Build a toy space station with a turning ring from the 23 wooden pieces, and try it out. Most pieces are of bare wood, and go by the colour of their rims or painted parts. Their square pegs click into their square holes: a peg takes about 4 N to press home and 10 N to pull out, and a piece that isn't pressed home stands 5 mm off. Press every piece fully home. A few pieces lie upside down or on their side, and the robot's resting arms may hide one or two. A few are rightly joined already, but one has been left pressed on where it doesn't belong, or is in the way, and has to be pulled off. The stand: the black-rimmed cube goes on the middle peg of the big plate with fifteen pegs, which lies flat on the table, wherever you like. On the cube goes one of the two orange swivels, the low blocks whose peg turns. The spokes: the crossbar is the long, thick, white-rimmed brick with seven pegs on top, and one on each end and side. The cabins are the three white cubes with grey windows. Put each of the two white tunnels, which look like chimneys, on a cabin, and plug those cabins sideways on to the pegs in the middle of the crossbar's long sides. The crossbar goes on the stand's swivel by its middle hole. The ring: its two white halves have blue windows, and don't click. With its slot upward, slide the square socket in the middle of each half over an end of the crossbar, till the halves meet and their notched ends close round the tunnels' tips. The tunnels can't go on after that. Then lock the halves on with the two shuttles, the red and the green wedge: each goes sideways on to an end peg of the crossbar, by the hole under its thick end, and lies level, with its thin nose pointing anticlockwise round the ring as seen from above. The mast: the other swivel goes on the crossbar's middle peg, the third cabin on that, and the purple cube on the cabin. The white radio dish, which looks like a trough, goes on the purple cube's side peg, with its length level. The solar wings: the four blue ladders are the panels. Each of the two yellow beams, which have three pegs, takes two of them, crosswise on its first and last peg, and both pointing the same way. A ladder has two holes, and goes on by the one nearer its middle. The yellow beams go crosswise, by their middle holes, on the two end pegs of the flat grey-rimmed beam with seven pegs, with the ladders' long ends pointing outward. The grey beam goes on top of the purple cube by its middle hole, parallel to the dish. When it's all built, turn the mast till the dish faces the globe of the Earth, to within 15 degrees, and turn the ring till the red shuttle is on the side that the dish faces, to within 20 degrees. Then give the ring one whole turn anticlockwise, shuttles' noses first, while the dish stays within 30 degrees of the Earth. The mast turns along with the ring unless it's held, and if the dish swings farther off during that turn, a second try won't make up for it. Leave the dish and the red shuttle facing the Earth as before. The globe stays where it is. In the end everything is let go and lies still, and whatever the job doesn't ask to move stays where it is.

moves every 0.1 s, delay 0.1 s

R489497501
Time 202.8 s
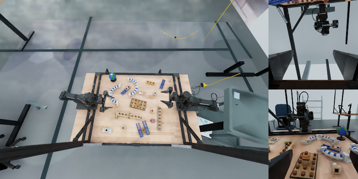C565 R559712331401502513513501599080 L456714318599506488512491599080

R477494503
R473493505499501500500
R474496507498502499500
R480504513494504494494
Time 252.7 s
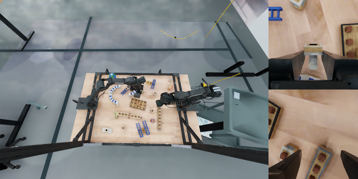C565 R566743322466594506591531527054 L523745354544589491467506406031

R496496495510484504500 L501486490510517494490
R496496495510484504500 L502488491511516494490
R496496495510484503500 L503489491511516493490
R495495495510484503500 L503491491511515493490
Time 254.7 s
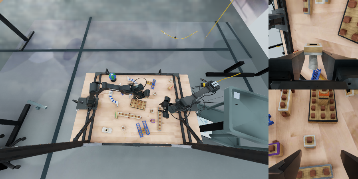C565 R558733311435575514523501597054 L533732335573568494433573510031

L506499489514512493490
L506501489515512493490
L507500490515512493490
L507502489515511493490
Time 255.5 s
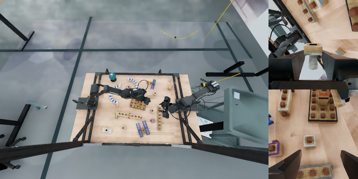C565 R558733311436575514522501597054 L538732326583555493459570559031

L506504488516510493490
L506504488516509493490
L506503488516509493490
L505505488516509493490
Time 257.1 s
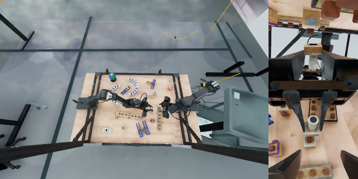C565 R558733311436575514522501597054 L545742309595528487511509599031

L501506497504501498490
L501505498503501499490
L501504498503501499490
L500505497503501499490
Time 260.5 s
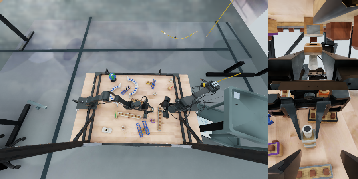C565 R558733311436575514522501597054 L548745307597522488513501599031

L501503500
L500502500
L501502500
L500503500
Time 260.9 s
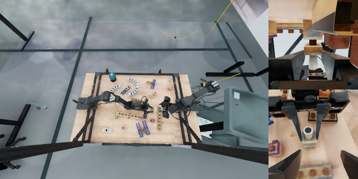C565 R558733311436575514522501597054 L548746307597522488512501599031

L500504500
L500504500
L500503500
L500504500
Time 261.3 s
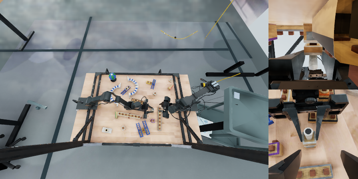C565 R558733311436575514522501597054 L548747307597521488512501599031

L500504500500500501490
L499505500
L499506500
L499508500501500502490
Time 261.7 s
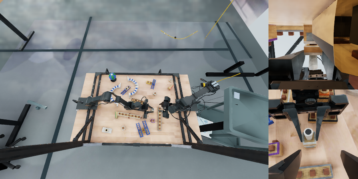C565 R558733311436575514522501597054 L548748307597521488512501599031

L499507499
L498507500
L498507500
L498507501500500502490
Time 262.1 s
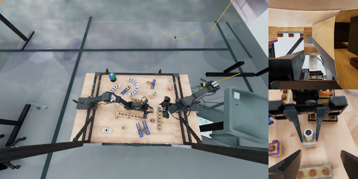C565 R558733311436575514522501597054 L548749307597522488513501599031

L498508500
L498510500
L498510500
L500500500500500500490
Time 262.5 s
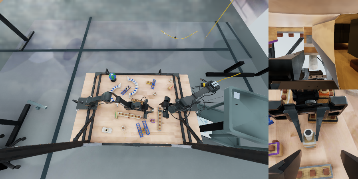C565 R558733311436575514522501597054 L548749307597521488513501599031

L500500500
L499505501
L499505500
L499504500
L499504501
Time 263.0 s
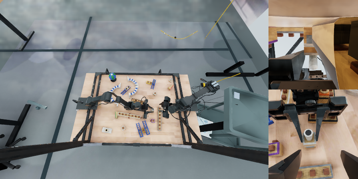C565 R558733311436575514522501597054 L548749307597521488513501599031

R497489510502503497500 L499504500
R494478519504505494500 L500502500
R493473523506505493500 L501501500
R494477526506505491500 L500502500500500501507
R496480530505506490500 L500503500
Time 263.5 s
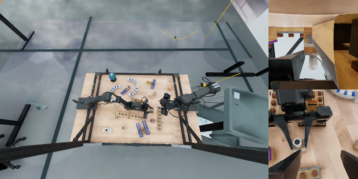C565 R556725318443579522528493596054 L548749307597522488513501599031

R497483529505506490500 L500503500
R499486530504506490500 L500502500500500501524
R500487533503507489500 L500502500500500501524
R501490530503506489500 L499502500500500500516
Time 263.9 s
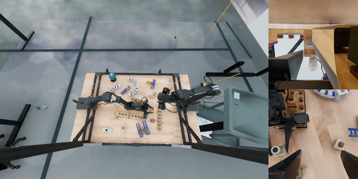C565 R555719330457585532535483592054 L548750307597523488513501599045

R503492530502506489500 L495493500
R505494533501507488500 L490488501
R506495532500506489500 L490487502
R507497531499505489500 L490486502
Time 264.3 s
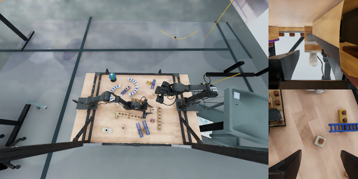C565 R556716343474589537540475588054 L546748307597523488513501599054

R509498533498506489500 L488486502
R509499531498506489500 L489486502
R511501531497506490500 L494492501
R513503533495506490500 L499497500
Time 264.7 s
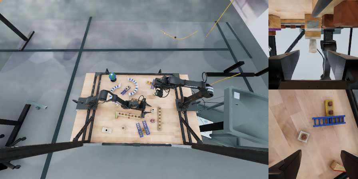C565 R560715356491593535543472586054 L542742308597523488512501599054

R514504532495506490500
R515506529494506491500
R517508529494506491500
R518508530493507492500
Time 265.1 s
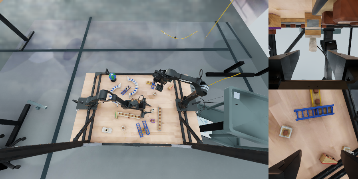C565 R566717368506596528547473584054 L542742308597523488512501599054

R519510529493506492500
R521512527492506494500
R522512526492506494500
R522513524492505495500
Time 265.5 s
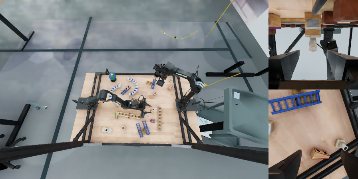C565 R575722380518597516552477582054 L542742308597522488512501599054

R523515522492505495500
R523516521491505496500
R524517519491506497500
R525519518491506498500
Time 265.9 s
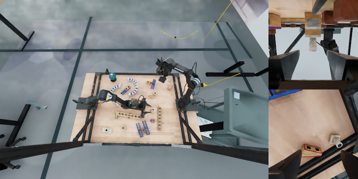C565 R584728388525597503557483581054 L542742308597522488512501599054

R525520517492505498500
R525521514492505499500
R525522511492504499500
R523522509493504500500
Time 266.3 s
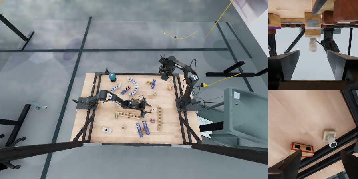C565 R595736394527596490563491577054 L542742308597522488512501599054

R515515506495503500500
R510512504497502500500
R509513502497502500500
R510514501497502500500
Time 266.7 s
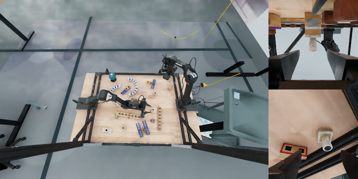C565 R601743396526595483566496575054 L542742308597522488512501599054

R508511501
R506509500498501500500
R505507501
R504506501
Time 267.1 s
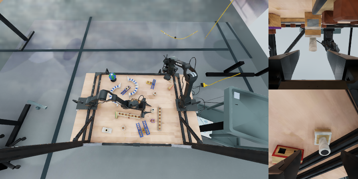C565 R604747397526594479567498574054 L542742308597522488512501599054

R503504501499501501500
R503504500
R503504500
R503504501
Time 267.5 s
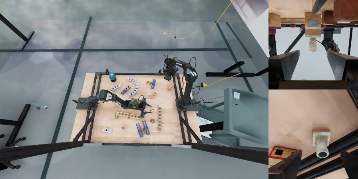C565 R606749397524594478568500573054 L542742308597522488512501599054

R503503500499500500500
R502502500
hold
hold
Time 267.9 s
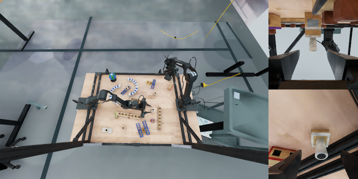C565 R607750397524594477568500573054 L542742308597522488512501599054

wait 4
R501508499
R502515499500501500500
R503515499
R502512500
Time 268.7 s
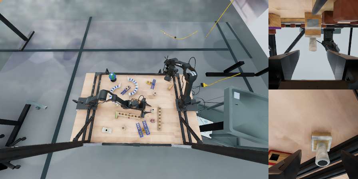C565 R607753396524594477568500573054 L542742308597522488512501599054

R501511499
R501509500
R501507499
R501505499
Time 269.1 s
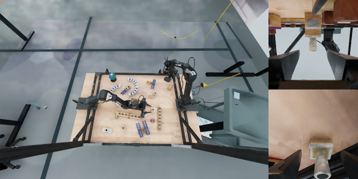C565 R607757396524594477569500573054 L542742308597522488512501599054

R501505499
R501505499
R501505499
R501504500
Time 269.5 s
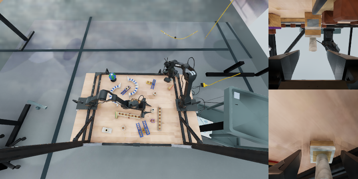C565 R608759396524594477569500573054 L542742308597522488512501599054

R501504500
R501502500
hold
R500500500500500500460
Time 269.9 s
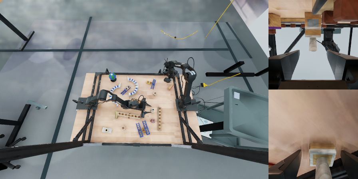C565 R608760396524594477569500573054 L542742308597522488512501599054

R500500500500500500460
R500500500500500500460
R500500500500500500470
R500500500500500500470
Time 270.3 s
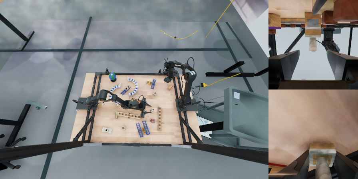C565 R608760396524594477569500573031 L542742308597522488512501599054

R500500500500500500470
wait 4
R500490499 L499488515499496505500
R500479500 L498475531497491510500
R493475499 L492475537496489512500
R487478496 L488482534497490510500
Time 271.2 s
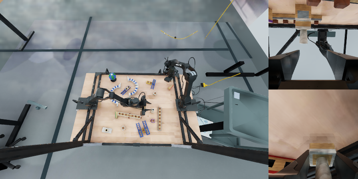C565 R608755396524594477569501573031 L541736315595531494505504600054

R486483496501501500490 L488489527498492508500
R479486493 L485492527497492508500
R472487489501501501490 L481493528497491509500
R469488488 L481494526497492509500
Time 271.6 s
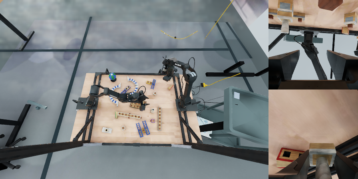C565 R601749394524594477569500572031 L536731327591542504493507599054

R471491486501501502490 L480496526498492508500
R470492484 L477498526497491508500
R470493483501502501490 L477498525497491508500
R470494481 L475500524497491508500
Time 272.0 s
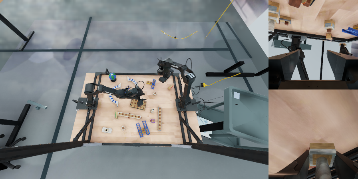C565 R588745388523595478570500572031 L527730337584553512480509598054

R471495479 L472501523497491508500
R473496479499501501490 L473501522498491508500
R473497477 L472502521498491508500
R474498475 L470503521497491508500
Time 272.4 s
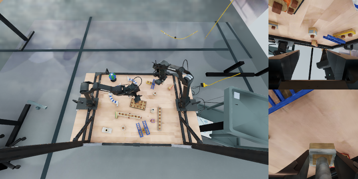C565 R577743380522595478571500571031 L517729346576562520467509594054

R475498475500501500490 L470505520497491508500
R477500474 L470505518497491507500
R477501472499502500490 L468507516498490508500
R479502472 L469507516498491508500
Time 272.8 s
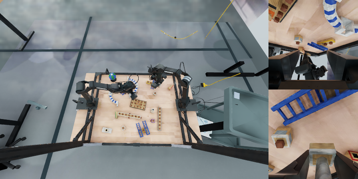C565 R567743370521595477572501570031 L505731353566571527455509589054

R481505471 L468508516498491507500
R482508470499501499490 L466510514497491507500
R483509471 L468510513497491507500
R490505484 L469511512498491507500
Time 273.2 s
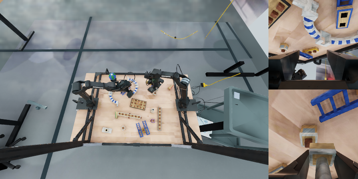C565 R559745358522595476573501569031 L492734359554578532443506582054

R498502495 L468512511498491507500
L470512509498491507500
L481507506499495504500
L486508504499496503500
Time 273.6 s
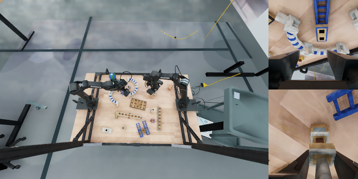C565 R557746355522594475573501568031 L480738363543583535434503575054

L486509503499496503500
L486509504499496503500
L489507503499497502500
L491505503500498502500
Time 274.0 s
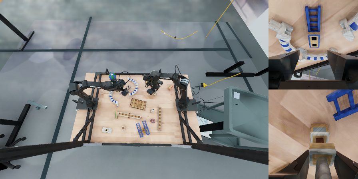C565 R557746355522594475573501568031 L475741364538585536430501572054

L493504502500498502500
L495503501
L495502502500498501500
L494503502
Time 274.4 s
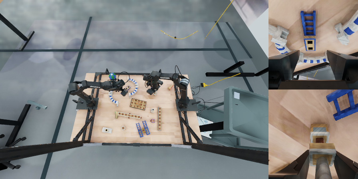C565 R557746355522594475573501568031 L472743365535586536429499570054

L495503501499499501500
L495503501
L497501501500499500500
hold
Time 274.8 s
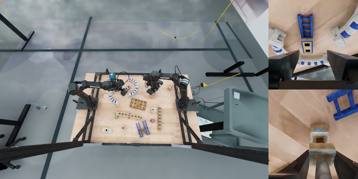C565 R557746355522594475573501568031 L471744365534587536427499569054

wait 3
R500501499
R501503499
R501504498499500500490
R501503499
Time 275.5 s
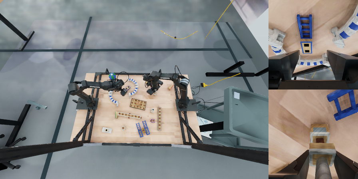C565 R558747355522594475573501568031 L470744365534587537427499569054

R500503500
R500505500
R500504500
R500504499
